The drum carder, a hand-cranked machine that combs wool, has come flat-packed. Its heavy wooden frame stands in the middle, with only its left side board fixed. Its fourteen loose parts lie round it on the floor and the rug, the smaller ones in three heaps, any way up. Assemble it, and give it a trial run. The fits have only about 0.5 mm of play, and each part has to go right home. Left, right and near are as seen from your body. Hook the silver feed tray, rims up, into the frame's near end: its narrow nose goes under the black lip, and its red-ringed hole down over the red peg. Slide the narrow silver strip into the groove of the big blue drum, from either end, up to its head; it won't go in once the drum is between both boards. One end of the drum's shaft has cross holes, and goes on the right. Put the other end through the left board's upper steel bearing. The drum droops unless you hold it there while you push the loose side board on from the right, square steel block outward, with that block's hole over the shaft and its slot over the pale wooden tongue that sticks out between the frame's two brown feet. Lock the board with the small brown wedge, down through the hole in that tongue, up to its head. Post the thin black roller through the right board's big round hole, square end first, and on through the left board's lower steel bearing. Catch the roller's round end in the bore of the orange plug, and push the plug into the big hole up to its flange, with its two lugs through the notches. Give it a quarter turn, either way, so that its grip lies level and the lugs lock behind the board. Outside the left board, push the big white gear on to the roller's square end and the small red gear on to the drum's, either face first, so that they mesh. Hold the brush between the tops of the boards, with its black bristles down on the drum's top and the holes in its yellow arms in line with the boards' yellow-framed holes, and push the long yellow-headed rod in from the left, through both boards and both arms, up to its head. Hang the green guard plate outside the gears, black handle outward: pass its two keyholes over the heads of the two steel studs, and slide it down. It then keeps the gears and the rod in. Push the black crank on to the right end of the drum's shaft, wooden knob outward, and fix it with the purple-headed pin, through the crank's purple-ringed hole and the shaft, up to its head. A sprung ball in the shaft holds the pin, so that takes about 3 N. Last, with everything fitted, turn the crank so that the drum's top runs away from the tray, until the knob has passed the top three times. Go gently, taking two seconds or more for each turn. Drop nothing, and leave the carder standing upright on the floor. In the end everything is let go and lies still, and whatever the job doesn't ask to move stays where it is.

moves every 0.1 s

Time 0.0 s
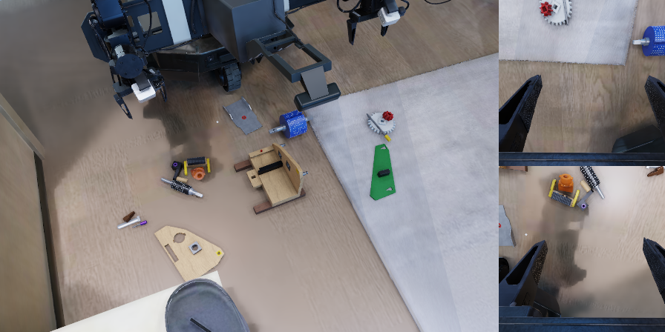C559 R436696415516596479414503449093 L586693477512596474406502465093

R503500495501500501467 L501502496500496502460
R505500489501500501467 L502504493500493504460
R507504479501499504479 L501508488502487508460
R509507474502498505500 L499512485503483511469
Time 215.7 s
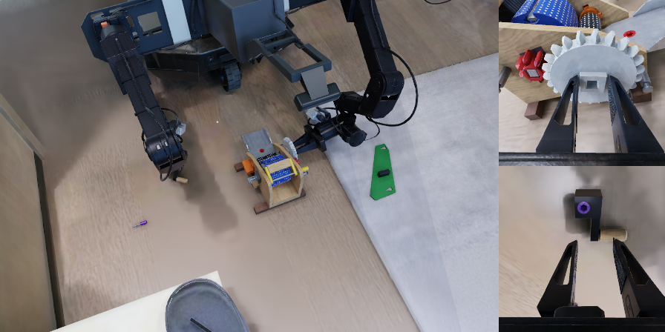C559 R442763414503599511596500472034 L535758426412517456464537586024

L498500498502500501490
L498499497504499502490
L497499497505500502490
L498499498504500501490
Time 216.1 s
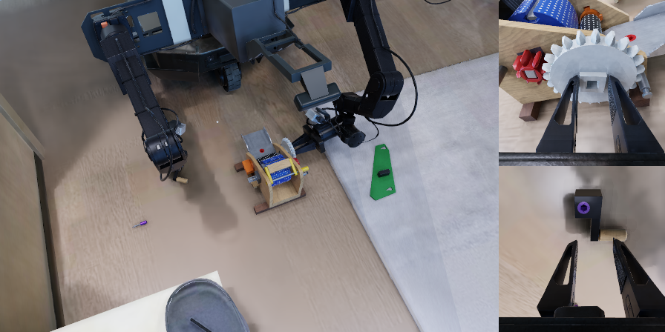C559 R442763414503599511596500472034 L534758426412517456463532587024

L498500498
L497500499
L497500499
L496500499
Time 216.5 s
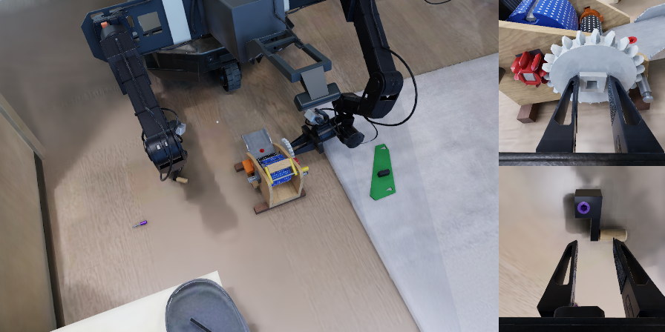C559 R442763414503599511596500472034 L533758425412517456463531588024

L496500498
L497500499
L497500499
L497500499
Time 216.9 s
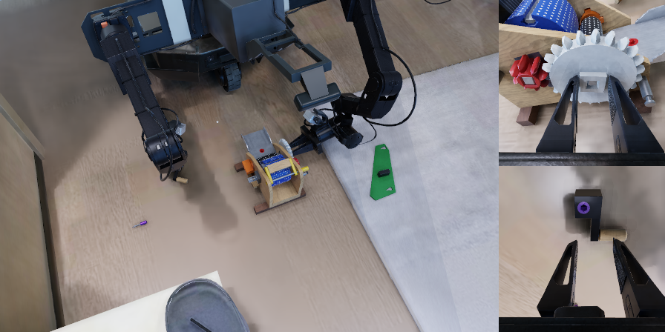C559 R442763414503599511596500472034 L532758425412517456463531588024

L496500498
L495500498
L500500500
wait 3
L499500500500500500514
L499500500500500500509
L500500500500500500506
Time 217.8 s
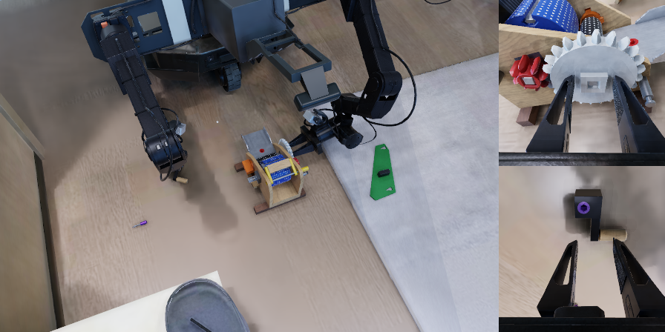C559 R442763414503599511596500472034 L532758425412517456463531588033

hold
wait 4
L508498504
L516497508
L526499506503499496500
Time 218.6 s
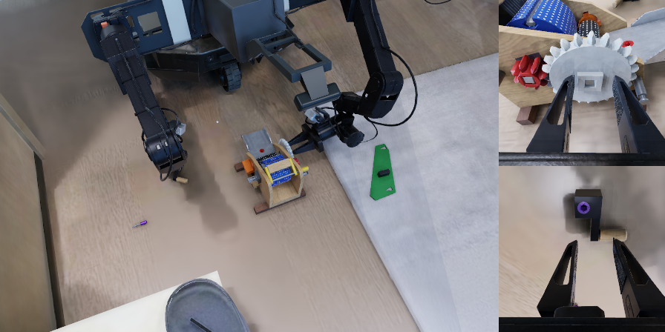C559 R442763414503599511596500472034 L534757427411517457463530588032

L535503501506497491500
L537506486510495482500
L535509476513494476500
L537504470513495473500
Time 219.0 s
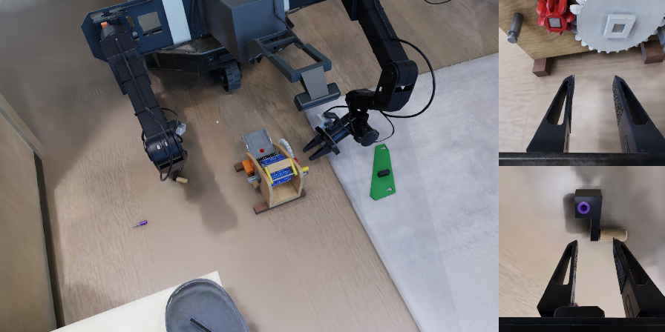C559 R442763414503599511596500472034 L548762422423546456464525590032

L539500471512496472500
L544497476512497471500
L547495480512497470500
L551495486512498471500
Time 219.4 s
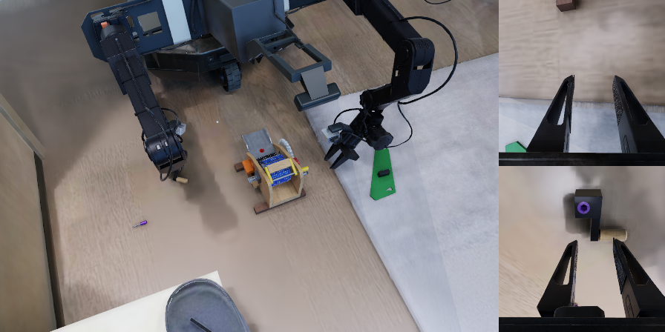C559 R442763414503599511596500472034 L565763414452581466469521593032

L553495488513498472500
L558499491515497472500
L561500491515498472500
L558503493514498475500
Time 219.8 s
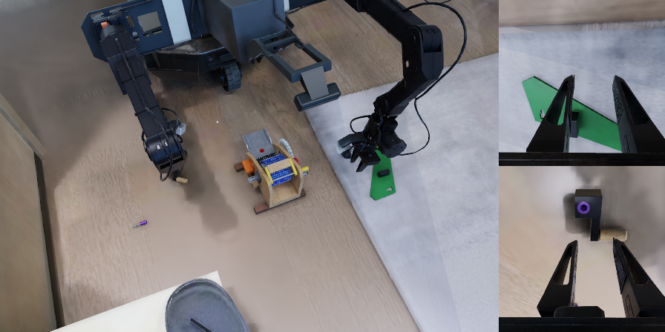C559 R442763414503599511596500472034 L586763412487598485473511596032

L555505495514497478500
L547503497513497482500
L538501499511498485500
L528496498507499489500
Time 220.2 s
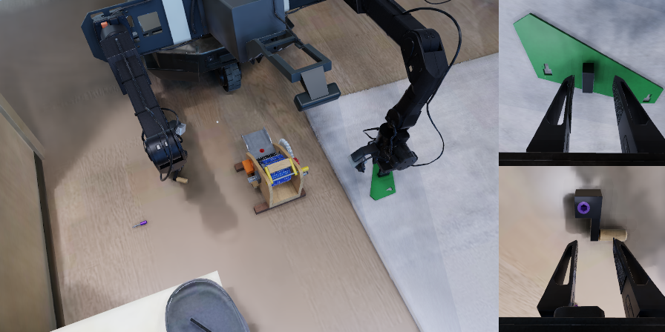C559 R442763414503599511596500472034 L602764411511599501472502596032

L521492498504500492500
L512494500502500496500
L506497501
L505498500
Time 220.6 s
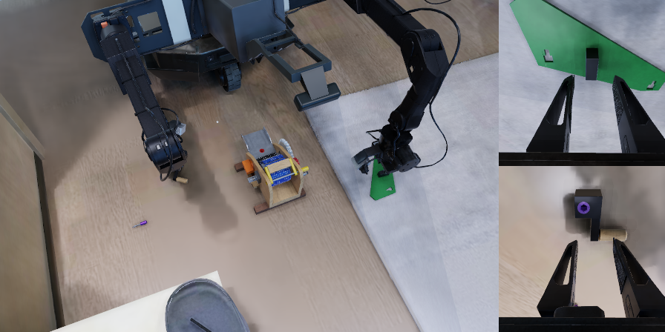C559 R442763414503599511596500472034 L605763412515599504472500596032

L505498500
L504498500
L503499500
hold
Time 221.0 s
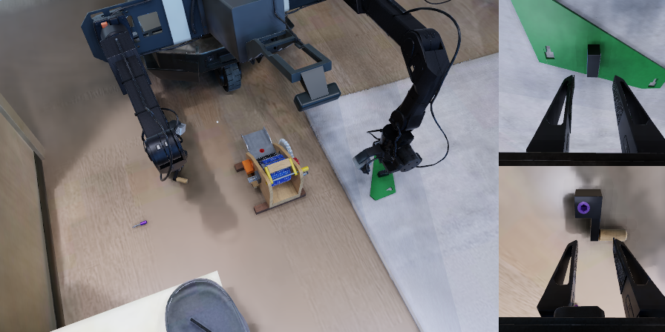C559 R442763414503599511596500472034 L606762411516599504471500596032

hold
hold
hold
R501508499500500499490 L500508501501500499495
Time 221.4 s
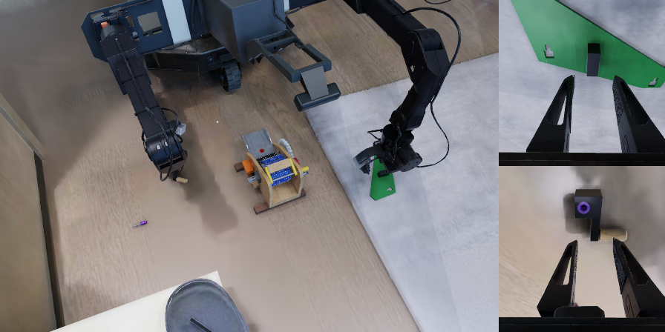C559 R442763414503599511596500472032 L606762411516599504471501596032

R502517499500501498490 L500516502501499499495
R501523500501501498494 L500523503
R500524501 L500526505
R501520501 L502521503
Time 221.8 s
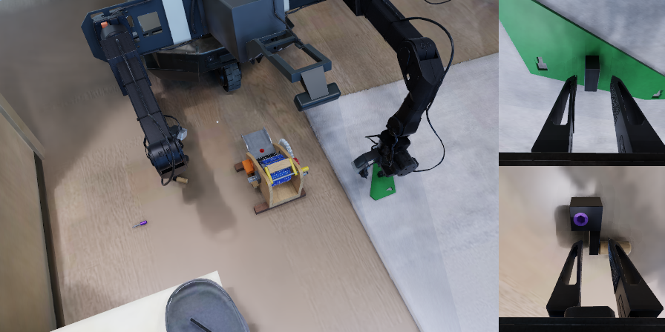C559 R443771414505599512596499471024 L607770412517598506471500596028

R501517501 L502517501
R501513501 L502512500
R501511500 L501511500
R501506500 L501507501
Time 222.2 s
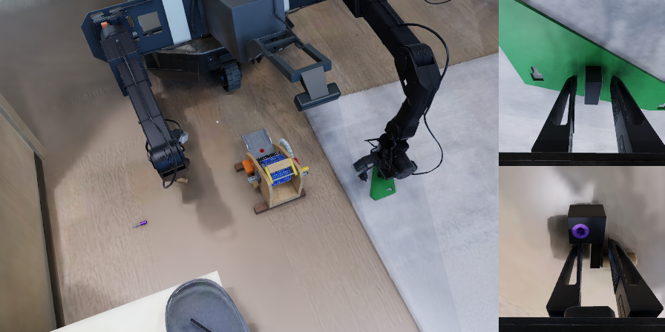C559 R443775415505599512596499471024 L608774413517598506470500596028

R501503500 L500504501
hold
hold
R501501499499500499475 L499501500501501500477
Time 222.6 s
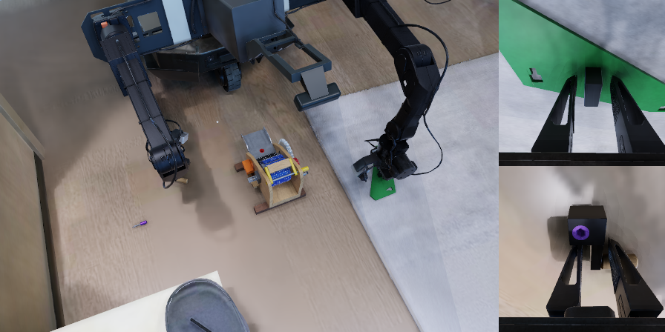C559 R443775415505599512596499471018 L608774412517598505471500596022

R501501499499500499475 L499501500501501500477
R500501500500501500489 L499501500500500500488
R500501500500500500491 L499501501500500500492
R500501500500500500491 L499500501500500500492
R500501500500500500491 L499500501500500500492
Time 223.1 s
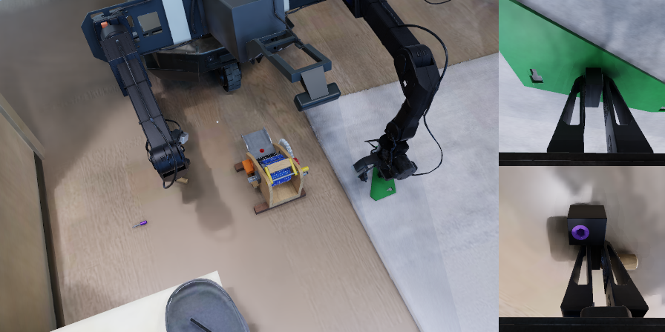C559 R443775414506599512596498471010 L608774412517598505471500596014

hold
hold
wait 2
L500492500
L501483500
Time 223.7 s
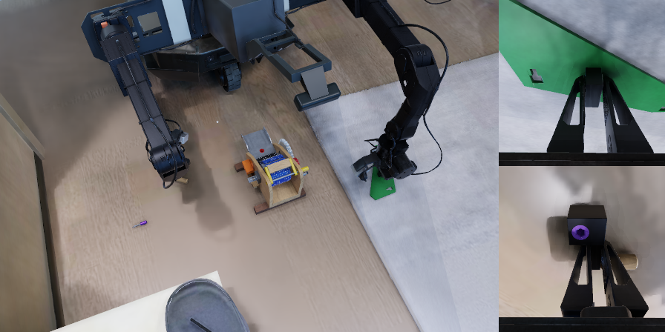C559 R443775414506599512596498471010 L608774413517598506471499596014

L497471498499500502490
L494462492496500503490
L479457490493500511490
L467456491490500517490
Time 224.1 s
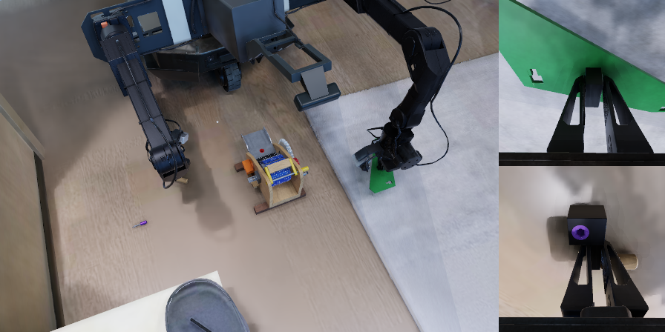C559 R443775414506599512596498471010 L600759412503600499471502596014

L458458493488500521490
L455461495487499523490
L453467498487497526490
L454471499487496527490
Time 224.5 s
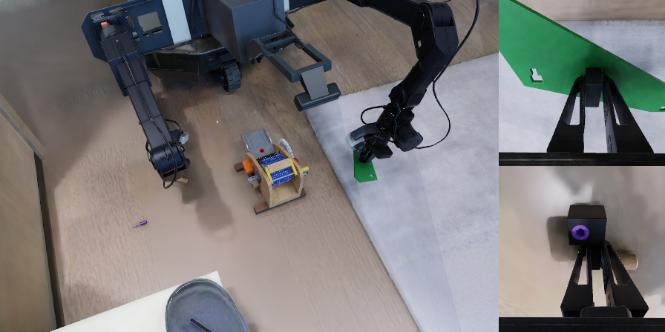C559 R443775414506599512596498471010 L584747410473595483467508594014

L456480500489496528490
L457486501490496528490
L461498500491496528490
L462507502492496529490
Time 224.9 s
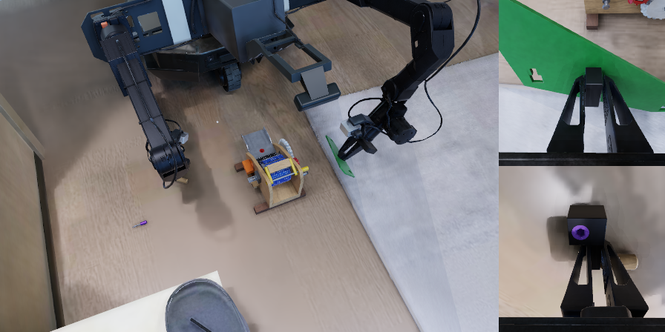C559 R443775414506599512596498471010 L566742409439572467459507591014

L466521505493498528490
L468528507492500527490
L471532511492501524490
L474529513492502521490
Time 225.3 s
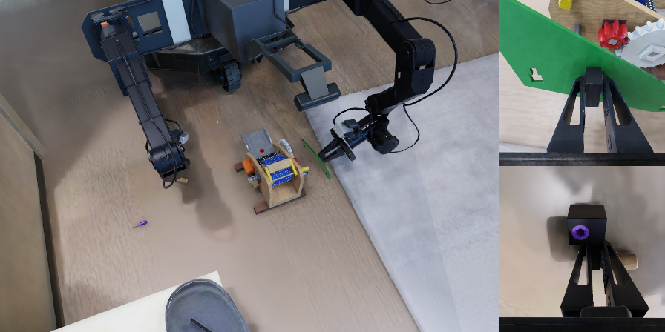C559 R443775414506599512596498471010 L553751413417540461458501591014

L479518514493502518490
L483508513493502516490
L489499509494502511490
L494496505496501508490
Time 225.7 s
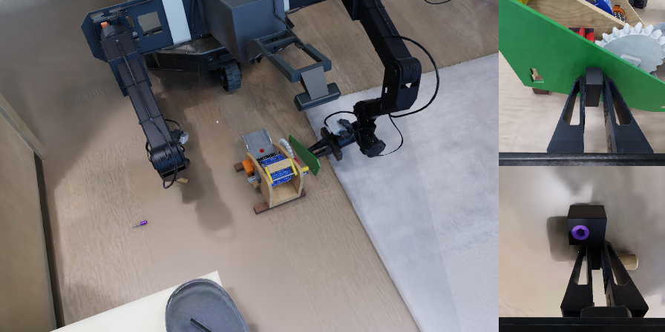C559 R443775414506599512596498471010 L546754419410520462461499592014

L498495500497500504490
L500498498
hold
hold
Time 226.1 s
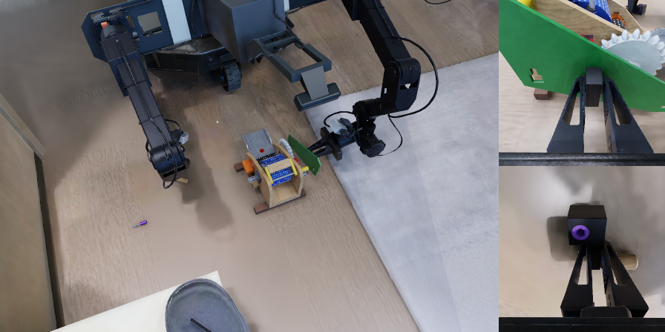C559 R443775414506599512596498471010 L546753418410517461461500592014

hold
L498498496
L495498492499501499490
L493499493
L492498493
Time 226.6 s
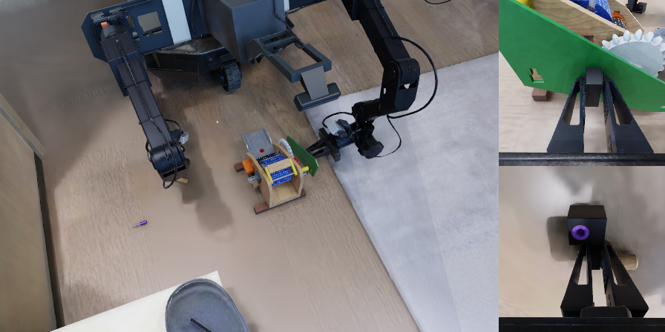C559 R443775414506599512596498471010 L544753418409519462461500592014

L496498495
L498499497
L500499497
L500499497
L500499497
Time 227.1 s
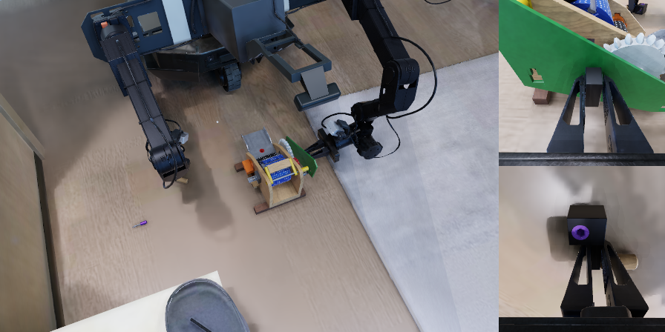C559 R443775414506599512596498471010 L544753417409518462461500592014

L500499498
L499499498
hold
hold
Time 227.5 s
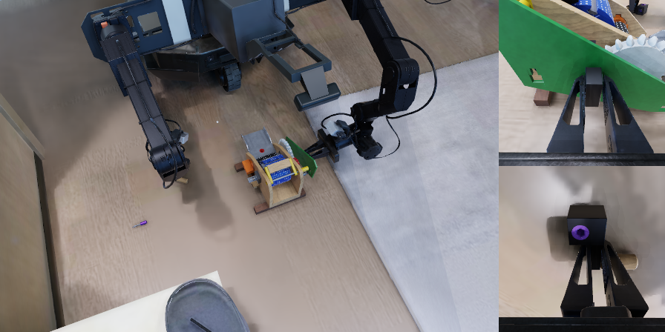C559 R443775414506599512596498471010 L543753416409518462461501592014

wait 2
L500498500
L500496499
L500496499
L499497500
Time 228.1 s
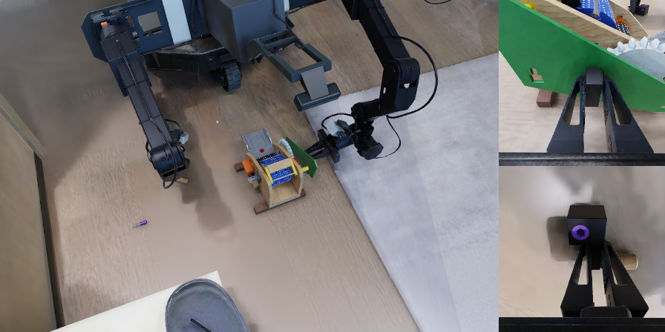C559 R443775414506599512596498471010 L543752416409518462461501592014

hold
hold
hold
hold
hold
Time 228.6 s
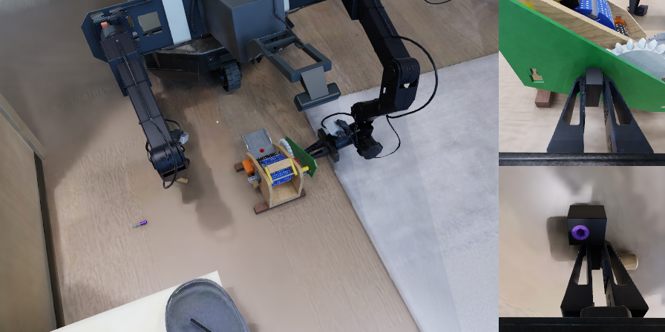C559 R443775414506599512596498471010 L543752416409518462461501592014

hold
hold
L499501501
L498503501501500501490
L498503501
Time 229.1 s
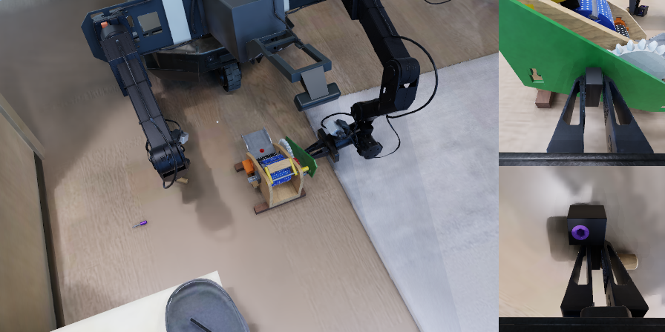C559 R443775414506599512596498471010 L543752416409518462461501592014

L499502501
hold
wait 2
L498501500
L497501499
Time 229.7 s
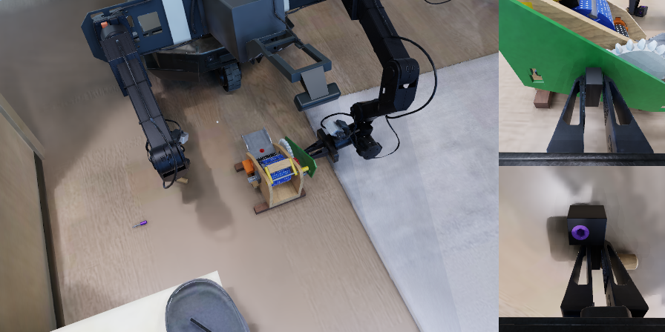C559 R443775414506599512596498471010 L542752416409518462461500592014

L496501498
L496501498
L496501498
L496501498
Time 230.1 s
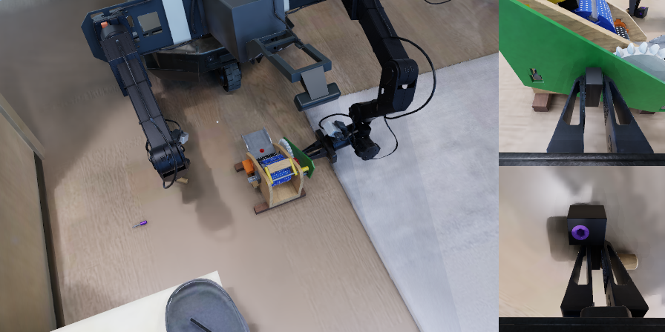C559 R443775414506599512596498471010 L541752416409518462461500592014

L496500498
L498500498
L499500499
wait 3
L500501500
L499502501
L500503501
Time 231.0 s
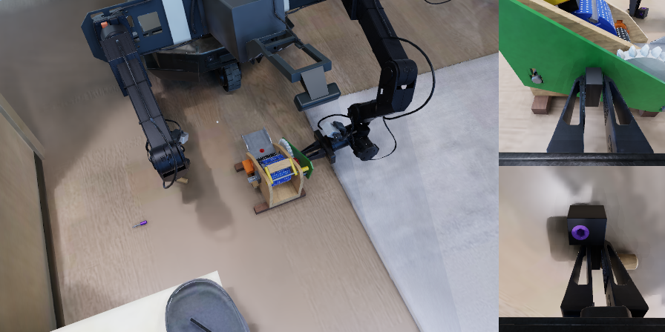C559 R443775414506599512596498471010 L540752415409518462461500592014

L501503501
L501504500
L501505500
L501505501
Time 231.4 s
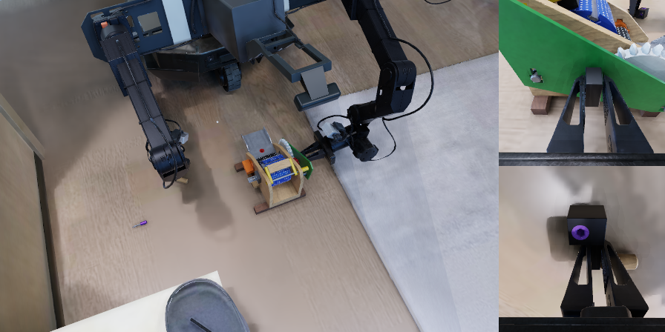C559 R443775414506599512596498471010 L540753415409517462461500592014

L501506501
L501508501
L501507501
L501505501
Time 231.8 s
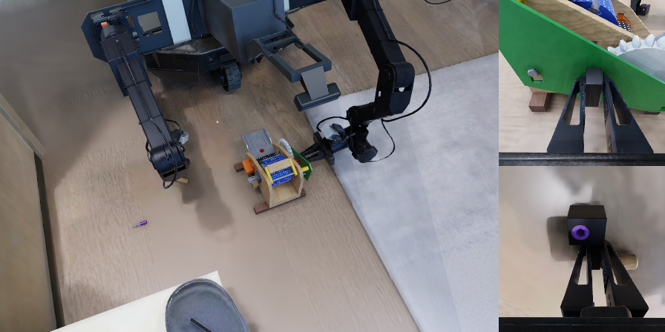C559 R443775414506599512596498471010 L540755415409517462461500592014

L501502501
L501502500
L501502501
L501502501
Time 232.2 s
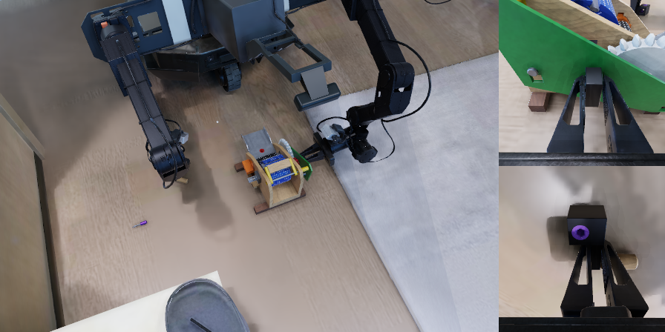C559 R443775414506599512596498471010 L540755415409517462461500592014

hold
R500492499 L500501501500500500514
R500483499 L500501501500500500514
R504471498499505501491 L500501500500500500511
R509465495498509501491
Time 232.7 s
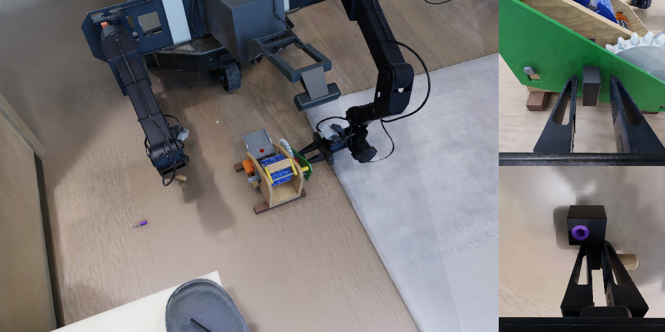C559 R444769415505599512594499466010 L540756415409517462461500592026

R520473490496521500491 L508497502
R527484486495531501491 L515495505
R531491485494535500491 L523494509
R531494484494536499491 L525493509
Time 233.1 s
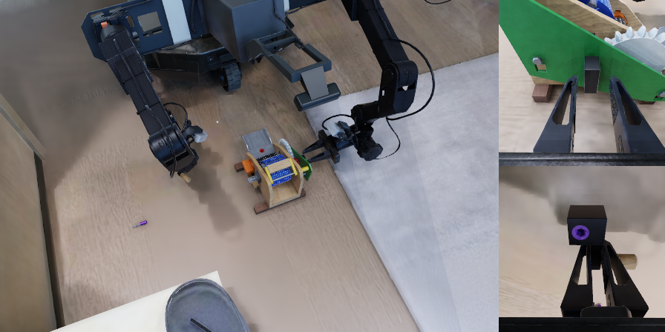C559 R452763410505600504570499429010 L545754418409517462461501592026

R529495483494536497491 L530489512501501499500
R528495483495536496491 L534485515
R526495484496536496491 L536478513
R526495485496537496491 L535474512
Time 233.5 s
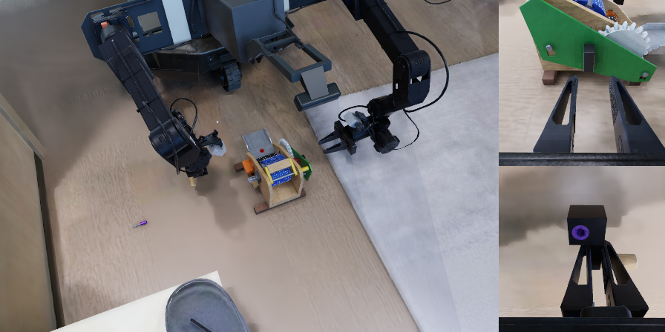C559 R462762405507600494523493403010 L558748423409517463463501593026

R527496486496537495491 L528475510
R528496488497537494491 L523478507
R528496489497537493491 L515483505
R528497490498537493491 L511487503501499500500
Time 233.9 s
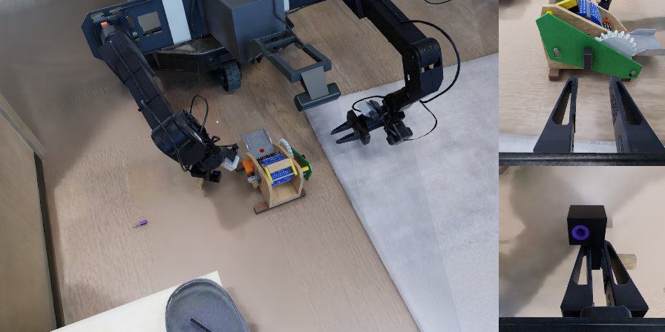C559 R472761401509599487469490406010 L565741426409517463462500593026

R529496491498537492491 L507493500
R530495492498536492491 L503497500
R529493493499534492491
R527492494499532492491
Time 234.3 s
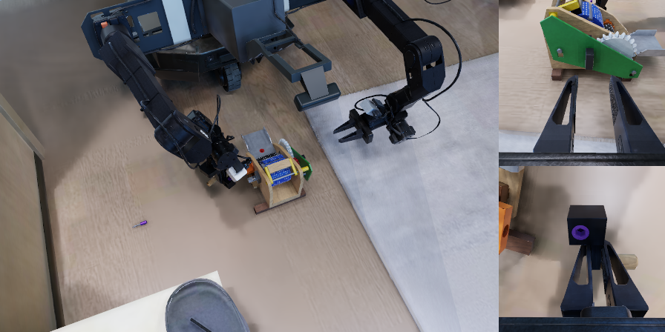C559 R482760398510598480425494434010 L566740426409518462462500592026

R522491493499527493491
R518491493499522493491
R512492495499516495491
R509493495499511497491
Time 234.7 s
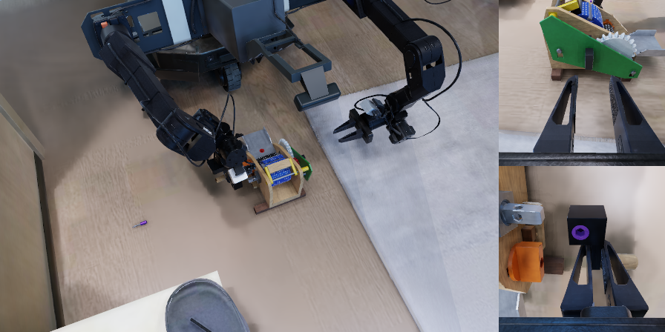C559 R488757397510597477410500457010 L566740426409518462462500592026

R505495496499506498491
R503497496
R500498497
R500498498
R500498498
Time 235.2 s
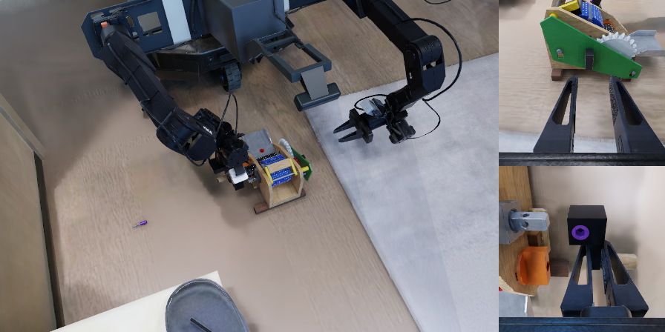C559 R489757396511597476408500460010 L566739426409518462462500592026

R500498498
R500498498
R500499498
hold
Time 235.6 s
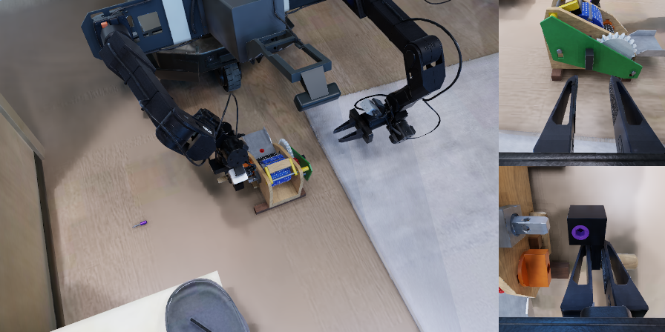C559 R489756396511596476408501461010 L566739426409518462462500592026

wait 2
R502500503
R505500505501500501491
R507500506
R508501505
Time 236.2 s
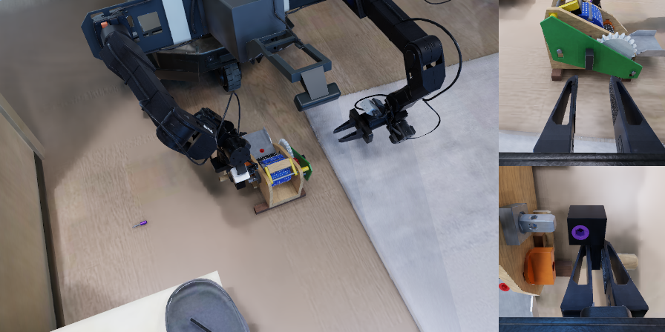C559 R491756397510597476408500461010 L567739426409518462462500592026

R505501503
R502502503
R501502502
R501501502
R500501502
R500501502
hold
